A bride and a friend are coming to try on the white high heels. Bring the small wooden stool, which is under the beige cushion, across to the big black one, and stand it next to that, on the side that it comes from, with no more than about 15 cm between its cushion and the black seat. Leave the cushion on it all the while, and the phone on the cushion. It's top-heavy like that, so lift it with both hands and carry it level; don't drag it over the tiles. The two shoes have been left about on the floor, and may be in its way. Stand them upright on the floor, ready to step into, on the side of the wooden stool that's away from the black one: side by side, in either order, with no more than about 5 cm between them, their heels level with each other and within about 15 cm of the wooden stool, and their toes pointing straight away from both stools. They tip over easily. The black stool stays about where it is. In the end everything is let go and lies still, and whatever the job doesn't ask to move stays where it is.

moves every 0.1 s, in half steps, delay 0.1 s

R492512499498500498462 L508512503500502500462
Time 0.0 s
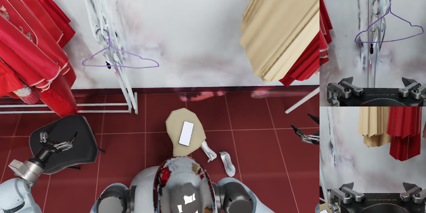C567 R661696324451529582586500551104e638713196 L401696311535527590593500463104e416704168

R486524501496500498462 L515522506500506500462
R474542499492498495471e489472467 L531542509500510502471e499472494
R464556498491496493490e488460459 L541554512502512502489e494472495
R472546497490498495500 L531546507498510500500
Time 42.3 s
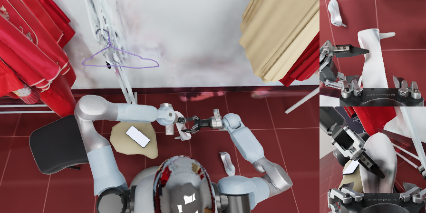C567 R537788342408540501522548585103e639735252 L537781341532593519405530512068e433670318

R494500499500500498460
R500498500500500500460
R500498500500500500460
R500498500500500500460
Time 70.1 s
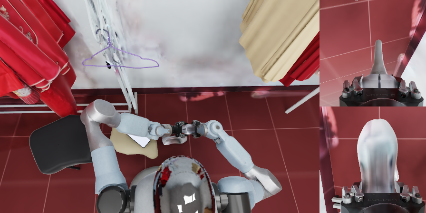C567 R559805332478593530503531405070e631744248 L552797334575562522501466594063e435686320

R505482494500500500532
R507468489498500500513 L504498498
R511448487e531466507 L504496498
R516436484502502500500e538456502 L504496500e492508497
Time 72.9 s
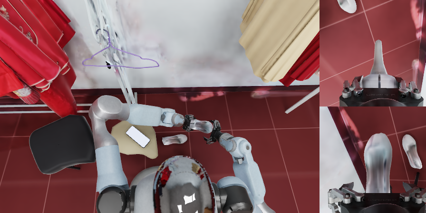C567 R575784329470577556471549418103e621746208 L560791340561578513525466591063e444680322

hold
R495516508
R490532517
R483548526
R480558534500502502500 Le484520496
R486540523e474526517 Le482524496
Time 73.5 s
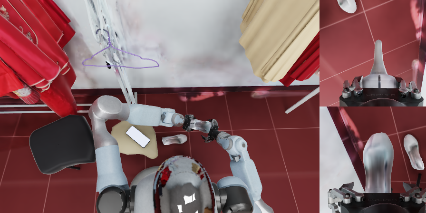C567 R573792334470577557470549418103e619748211 L560791341561578513525465590063e444681322

R488536519e476524518
R485538529
R485540525
R488530517 Le486520497
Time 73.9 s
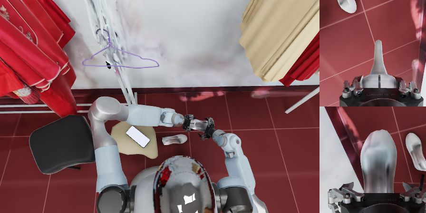C567 R570799339470577557470549418103e616752214 L560791341562578513525466591063e442683322

R493516509498500500460 Le486520497
R496506504500500500460
R498500502500500500460
R500500498500500500460
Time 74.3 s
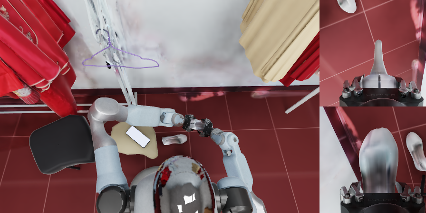C567 R569801340470577557470548418073e615753216 L560791341562578513525466591063e441685322

R500500498500500500460
R500500500500500500460
R500502498500500500460
L498500498500500500540
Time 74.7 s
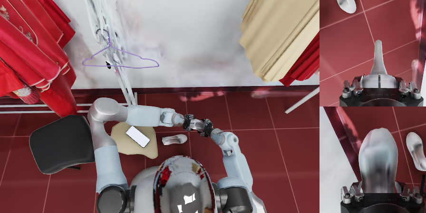C567 R569801340470577557470548418072e615753216 L560791341561578513525466591063e441685322

L498498498500500500540
R508510503 L498498500500500500537
R515518506 L496500502500500500519
R532540505 L496502502500500500505e490514497
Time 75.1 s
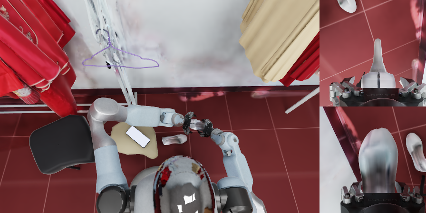C567 R570803340470577556470549418072e615753215 L560790340562578513525466591100e440686321

R540556504 Le490516497
R528540501
R517544496496498498490
R511556493496494496490
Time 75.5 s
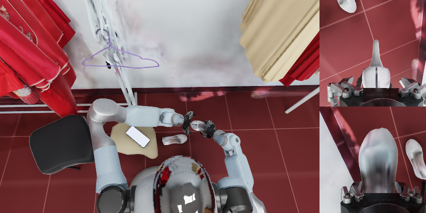C567 R576811341470577556470548418072e614753214 L560790340562578512525466591103e439687321

R511554491494496497490
R494548485492496495490
R478552480493492493490
R472550479492492495490 Le492514497
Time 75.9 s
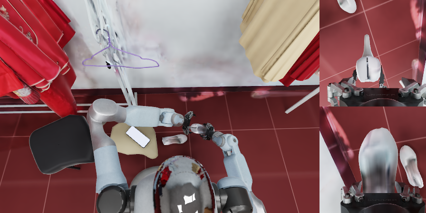C567 R577822337471581551475545414072e614753214 L560790340562578513525466591103e439687321

R468548477492492495490 Le492514497
R460546476493492493490
R455550471491490493490
R469528485494494497490
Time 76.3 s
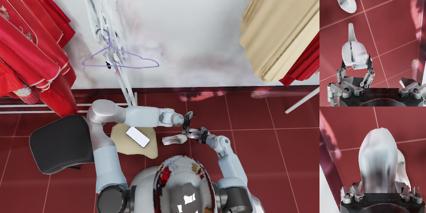C567 R570833331472585544483541410072e613754216 L560791340562578512525466591103e438689321

R471530485494494497490
R466540478493492493490
R453552467488488495490
R470530483494492497490
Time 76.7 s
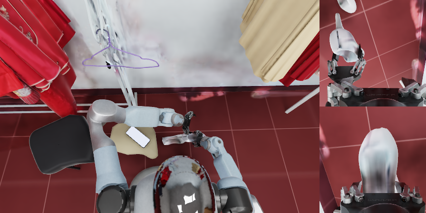C567 R563842325473589536490535407072e611756218 L560790340562578512525466591103e438689321

R473530485494494495490e481512508
R464540478492492495490e475516511
R449550469490490497490
R472530483494494497490
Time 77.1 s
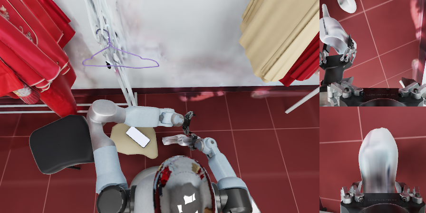C567 R558849321474591531496531405072e608758220 L560790340562578513525466591103e438689321

R472530483492494497490
R466540478492490495490
R453552469490488495490
R472532481492494497490
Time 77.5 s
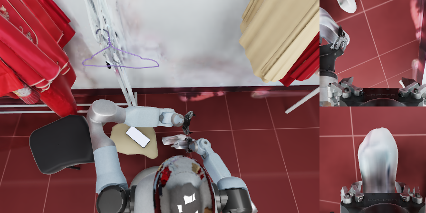C567 R552857316476594525503526403072e605760223 L560790340562578513525466591103e438689321

R475534487494494497490
R471546485494492495490
R461556474490490497490
R470562481492494497490
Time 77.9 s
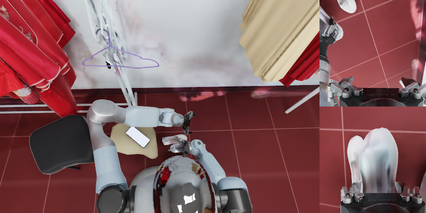C567 R546865311477596518508520402072e601763226 L560790340562578513525466591103e438689321

R479566490496496498490
R481566488496496498490
R489568493
R492572499
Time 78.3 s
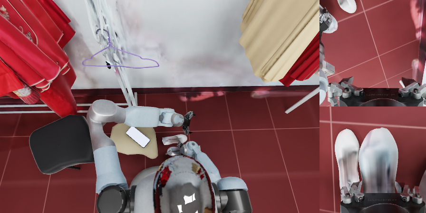C567 R542878308478596514512517402072e595765230 L560790340562578513525466591103e438689321

R498572500498498500490
R498574498
R500574502
R500556498e488504537
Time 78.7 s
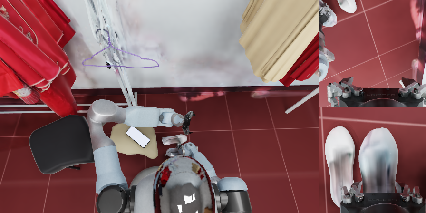C567 R541893308478596514513517402072e590767235 L560790340562578513525466591103e438689321

R502548498e492502537
R504550504
R502542502
R498530498
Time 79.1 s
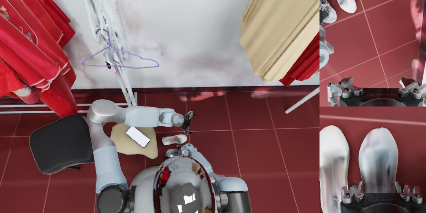C567 R541903308478597514513517402072e587768241 L560790340562578513525466591103e438689321

R500518502
R498510504e506498521
R497502506500500500519e508498517
R501500506500500498519
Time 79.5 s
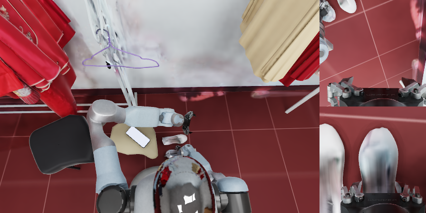C567 R541907307478597513512516402072e585768244 L560790340562578513525466591103e438689321

R502498504500500500517
R500500502500500500506
hold
hold
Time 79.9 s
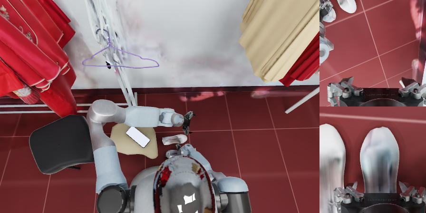C567 R541906308478597513513516402090e586768245 L560790340562578513525466591103e438689321

hold
R502486498
R504472496
R507450493
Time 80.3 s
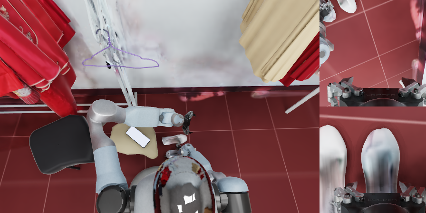C567 R542904308479597513513516402090e588768243 L560790340562578513525466591103e438689321

R507434491
R495426493
R481426492e539488474
R477438492e530490481
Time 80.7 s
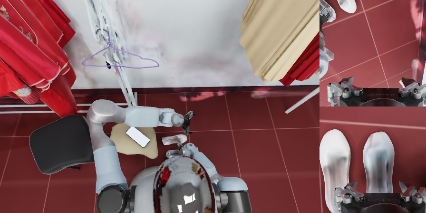C567 R542890306479597513512516402090e595766237 L560790340562578513525466591103e438689321

R477442490502498502514
R475444487500498502514
R479450490500498500510
R483458494
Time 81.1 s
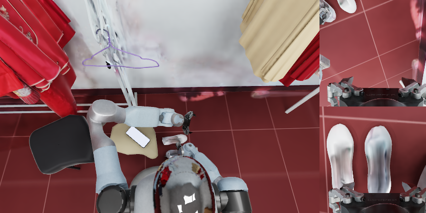C567 R539881305478597513512516402102e599765234 L560790340562578513525466591103e438689321

R487470491
R491476491
R493480493
R493484493
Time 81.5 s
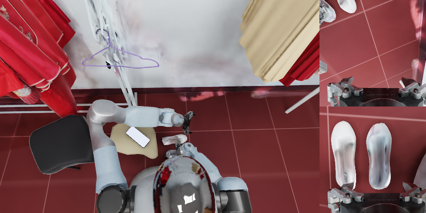C567 R536875304478597513513516402103e600764233 L560790340562578513525466591103e438689321

R495488493
R497490492
R499492494
R497492494
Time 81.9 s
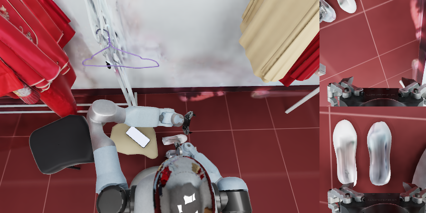C567 R535872304478597514513517402103e601764233 L560790340562578513525466591103e438689321

R497492494
R499494494
R501498494
R501500494
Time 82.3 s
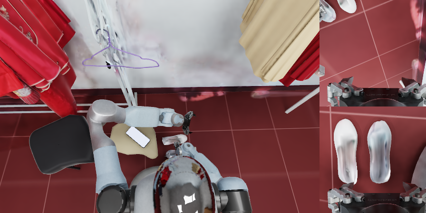C567 R534870304478597514513517402103e601764233 L560790340562578513525466591103e438689321

R501500494
R501500494
R502502496
hold
hold
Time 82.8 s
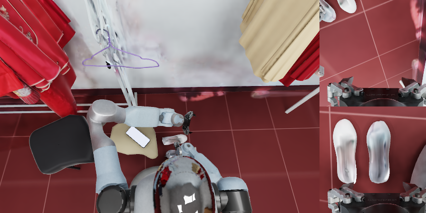C567 R534870303478597513513516402103e601764232 L560790340562578513525466591103e438689321

hold
hold
hold
hold
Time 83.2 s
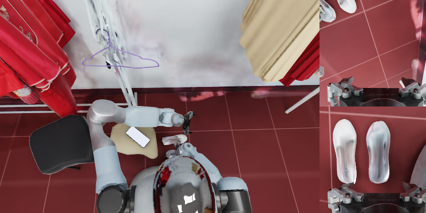C567 R535870303478597513513516402103e601764232 L560790340562578513525466591103e438689321

hold
hold
hold
hold
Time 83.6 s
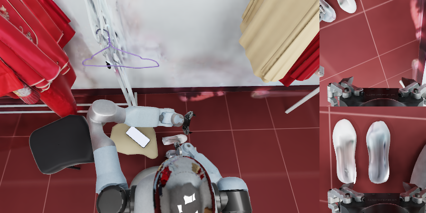C567 R535871303478597513513516402103e601764232 L560790340562578513525466591103e438689321

hold
hold
hold
hold
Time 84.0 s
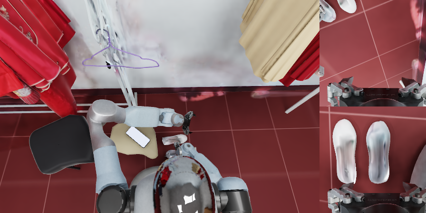C567 R535871303478597513513516402103e601764232 L560790340562578513525466591103e438689321

done
